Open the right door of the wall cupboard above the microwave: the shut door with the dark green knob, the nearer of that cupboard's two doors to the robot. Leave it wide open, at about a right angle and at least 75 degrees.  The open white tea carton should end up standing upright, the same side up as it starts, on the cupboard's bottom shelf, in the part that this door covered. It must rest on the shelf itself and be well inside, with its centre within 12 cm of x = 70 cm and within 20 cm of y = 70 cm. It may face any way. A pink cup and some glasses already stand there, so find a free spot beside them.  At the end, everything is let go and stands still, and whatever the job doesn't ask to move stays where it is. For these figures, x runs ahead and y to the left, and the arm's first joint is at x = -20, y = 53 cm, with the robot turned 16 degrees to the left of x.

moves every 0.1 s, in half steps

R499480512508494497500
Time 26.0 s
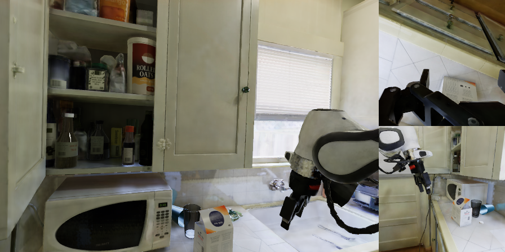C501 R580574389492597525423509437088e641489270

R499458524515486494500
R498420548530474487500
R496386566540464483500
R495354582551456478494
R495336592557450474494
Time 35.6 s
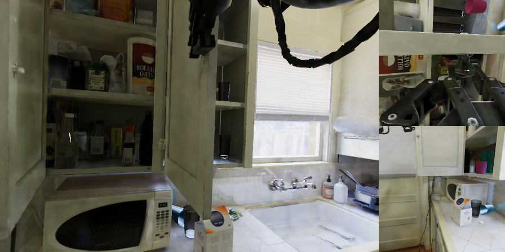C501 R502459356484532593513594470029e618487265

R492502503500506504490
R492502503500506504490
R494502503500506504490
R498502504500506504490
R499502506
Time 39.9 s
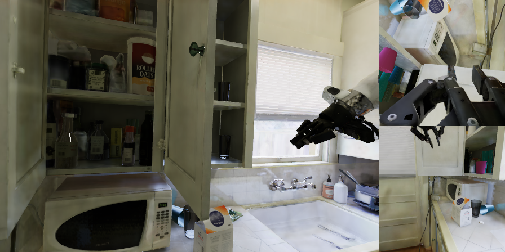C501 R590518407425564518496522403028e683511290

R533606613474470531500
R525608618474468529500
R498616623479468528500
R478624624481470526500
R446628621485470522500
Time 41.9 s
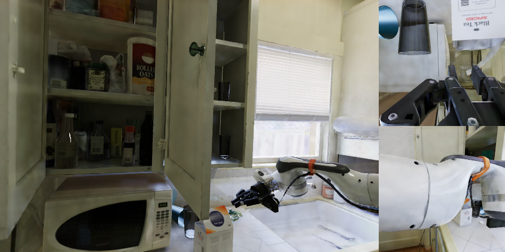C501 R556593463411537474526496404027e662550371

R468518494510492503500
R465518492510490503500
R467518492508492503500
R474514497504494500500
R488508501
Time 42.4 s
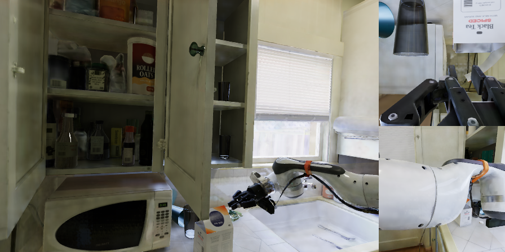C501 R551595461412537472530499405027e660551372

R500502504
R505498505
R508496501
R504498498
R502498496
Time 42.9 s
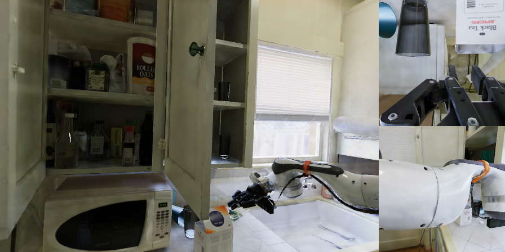C501 R552595462412538472530500405027e659551373

R500498496
R500498496
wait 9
R477508491500498502500
R451518486500494504500
R429528484498492504500
R411538486499492506500
R413548490500492504500
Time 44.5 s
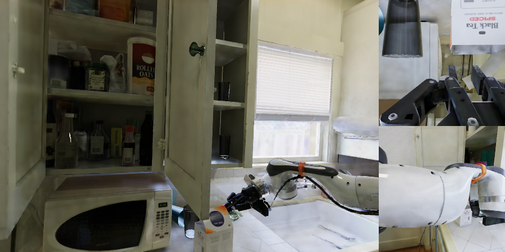C501 R543598457413536466535499407027e656552374

R422554495500492504500e440530529
R435552505502494504500e445526526
R447548510504496504500
R462530516503500506500
R478516520503502506500
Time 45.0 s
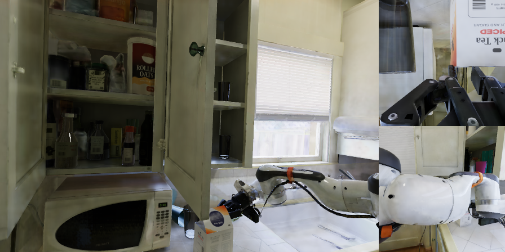C501 R534605454415537461541498409027e650555377

R486512520501502506500
R489508523501504506500
R490508521501504506500
R488508519501502506500
R486506516501502506500
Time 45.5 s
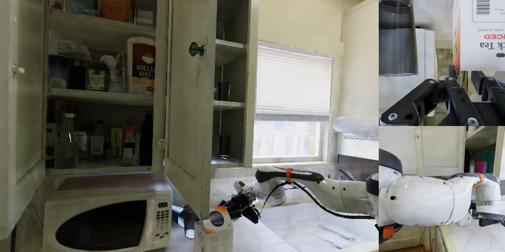C501 R533606455415536462540499409027e649556378

R488502513
R493500507
R498498504
R502496502
R502498500
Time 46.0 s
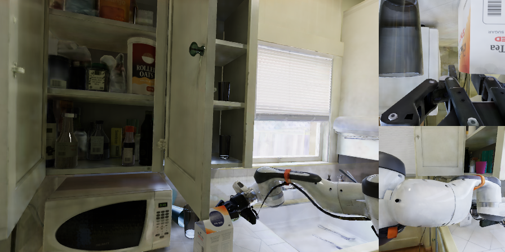C501 R532606457414534463540500408027e647558379

hold
hold
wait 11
R502498498500500498473
R502498498500500498473
R502498498500500498476
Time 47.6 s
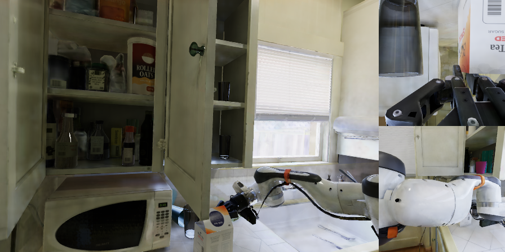C501 R532606456414534463540500408010e647558379

R502498500500500498486
R504500500500500498495
hold
hold
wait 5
R523482507
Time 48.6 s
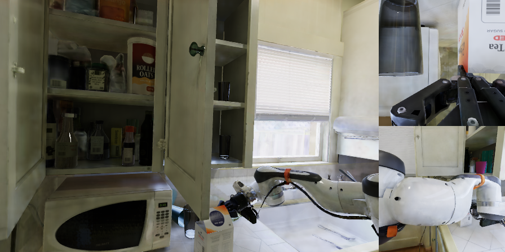C501 R532606457414535463540500408002e647557378

R546464517
R566452522498502500498
R574446521498502502498
R566446518496504504498
R553450512496502504498
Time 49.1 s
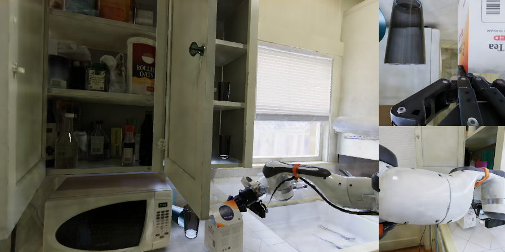C501 R544601461414538466537501407002e652553376

R530460505495500505498
R518464500495500505498
R512468499495500505498
R514468500493500505498
R516468498493500507498
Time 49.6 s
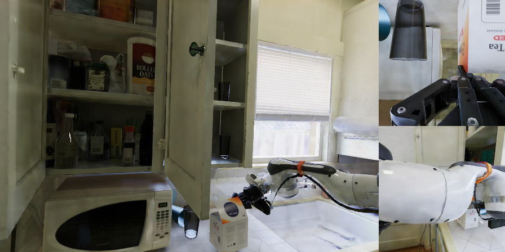C501 R549598462414538467536501407002e654551375

R516468498493500507498
R516468500495500507498
R514468500495498507498
R512468497495498505498
R506472497495498505498
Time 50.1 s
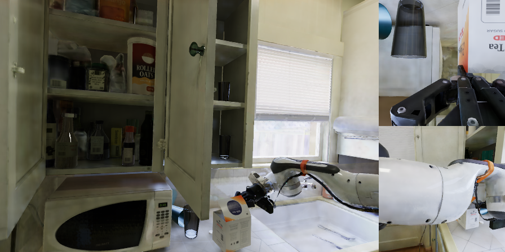C501 R553596463413538468535501406002e656551374

R502474498495498505498
R498476498495498507498
R498478498495498507498
R498478498495498507498
R498478498495498507498
R498480500495500505498
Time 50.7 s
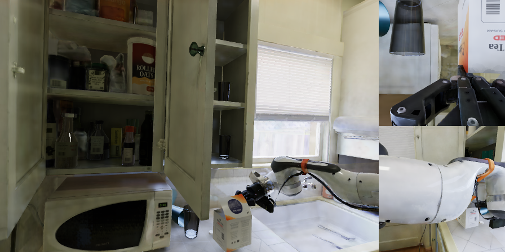C501 R553594462413537467536500407002e656550374

R500486502
R500494504
hold
hold
R498502502
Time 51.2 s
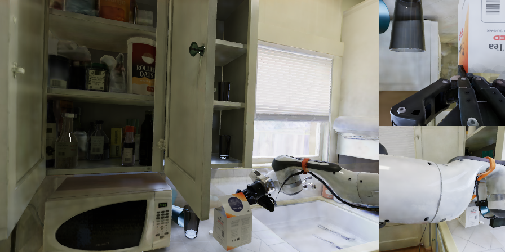C501 R553593462413536467535499407002e656550374

R496502502
R496502502
hold
hold
hold
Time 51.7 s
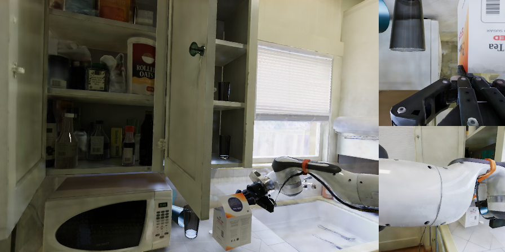C501 R553593462412535467535499406002e657551374

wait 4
R517484492500506498498
R534468484500512496498
R560436469503524494498
R580412451503534492498
R585386427502544486498
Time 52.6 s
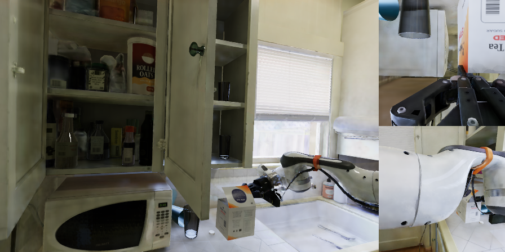C501 R560581462408533477525500403002e666546367

R579376409500550482498
R548374395498554480498e602346317
R519382391497558475498e566344316
R478392397495558477498
R452402408495558477498
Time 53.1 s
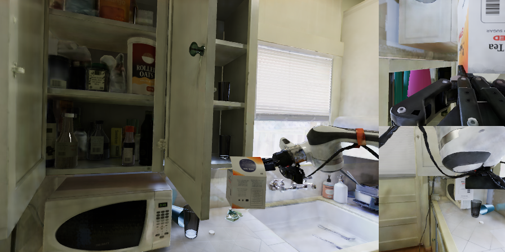C501 R567546450407535508492500400002e682525340

R427414421494556479498
R415422436492554479498
R407428449492554479498
R408432459494554479498
R404436475494560479498
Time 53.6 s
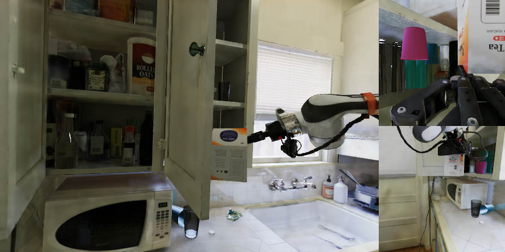C501 R548517436414539532465498407002e672502323

R400442490494564481498
R399466518494572481498
R398490545494576483498
R411520572496572485498
R427538592497566488498
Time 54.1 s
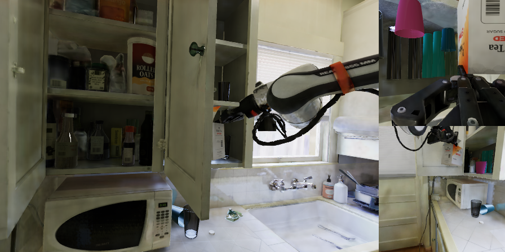C501 R527500430430543556436497423002e644483306

R454548597499554490498
R477542592499544492498
R501532575501530494498
R515524558502520496498
R519524543502512496498
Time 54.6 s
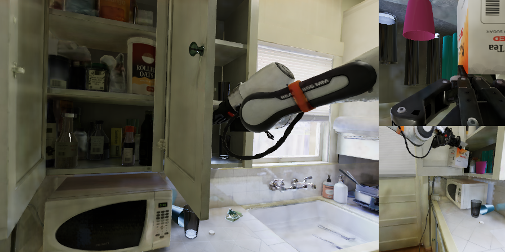C501 R517503439446547570420498440002e622479306

R524526537502508496498
R526528533502506496498
R526530533502506496498
R521528529502504496498
R512522519
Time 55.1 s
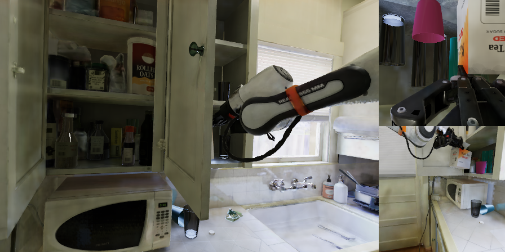C501 R520505443449547572418499442002e621479307

R503512506
R500504498
R503500494
R505498495
R505500493
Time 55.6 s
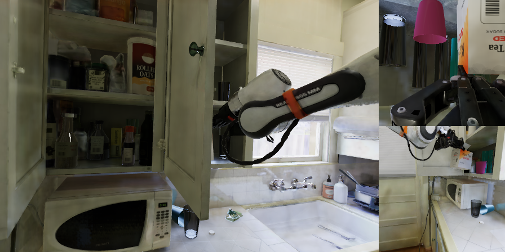C501 R519506444449546572418500443002e620479308

R505500493
R505500493
R503500492
R503498494
R500500496
hold
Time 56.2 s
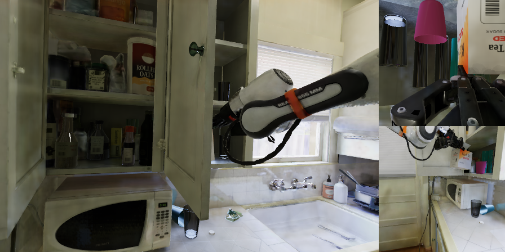C501 R520506443449546572418500443002e620479307

hold
hold
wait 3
R483502522
R465506542504500502498
R446508564506500503498
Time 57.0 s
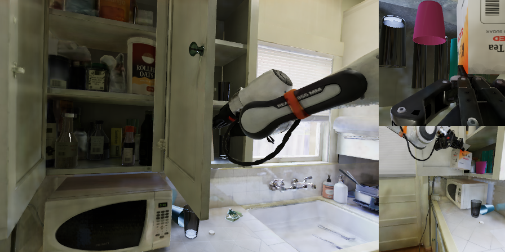C501 R519507444449546572418500442002e619479309

R430510584509500505498
R432508583507502505498
R427508590509502507498
R425506592509502509498
R432500583507502509498
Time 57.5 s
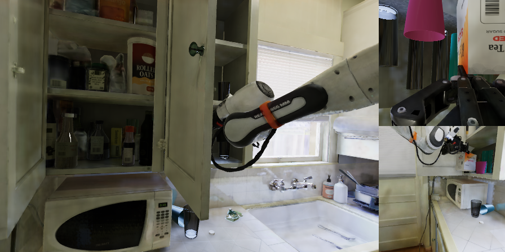C501 R509510455448542574418501442002e609481318

R430502584507502509498
R432500583507500507498
R436500579507500507498
R448500564507500507498
R455504557505502507498
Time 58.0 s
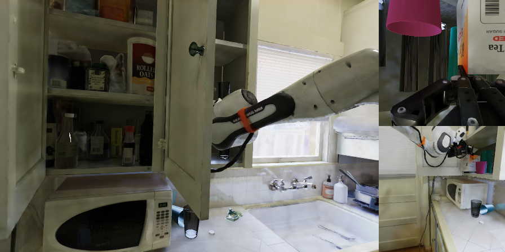C501 R500512464447538575419501442002e600486327

R464508552505502505498
R470510547504502504498
R473510543503502506498
R477508542501502506498
R482504536501502506498
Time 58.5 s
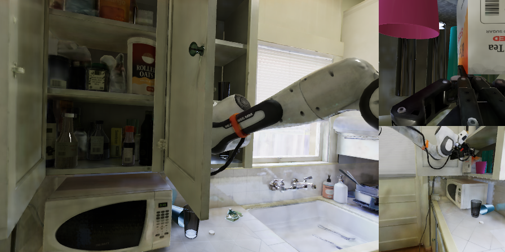C501 R497515468447537576419501442002e596488331

R484506532
R485510528
R487514529
R487512527
R489510525
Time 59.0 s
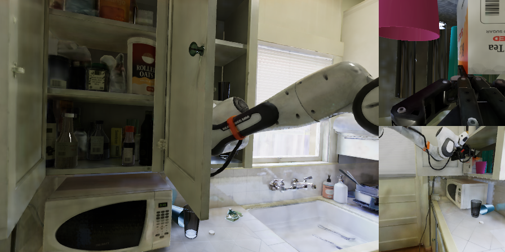C501 R496516470446536576418501442002e594489333

R489510523
R490510521
R490508521
R490508521
R492508519
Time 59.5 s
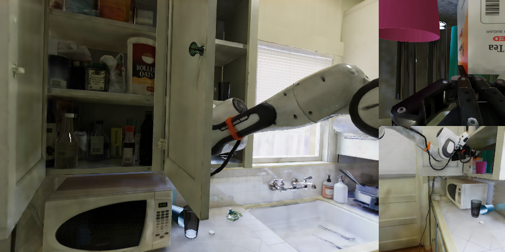C501 R495516471446536576418500443002e594490334

R492506513
R495504507
R498502502
hold
hold
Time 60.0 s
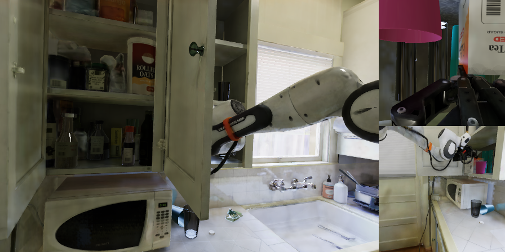C501 R494517473446535577418500443002e593491335

R500502496
R500502496
R500502496
R500502496
R500502496
R500502496
R500502496
R500502496
R500502496
R500502496
R500502496
R500502496
R500502496
R500502496
R500498498500500500524
R500496500500500500524
R504488496500500500522
R511480495500500500513
